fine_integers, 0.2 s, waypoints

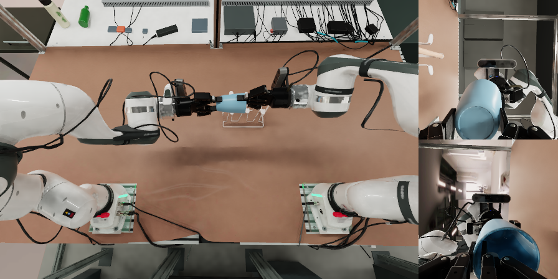R 345 -75 358, 2 100 -6, 0 -6 -100, 12. L 346 -2 324, 7 -100 0, 0 0 100, 61. Camera -10 32 937, 32 1 -95, -1 -100 -2
34531,-7492,35805,-16331,184,-147,1196,34649,-168,32357,15706,603,564,6080

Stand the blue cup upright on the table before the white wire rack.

34633,-7390,36106,-16323,182,-143,8,34687,-196,32357,15726,617,565,2111
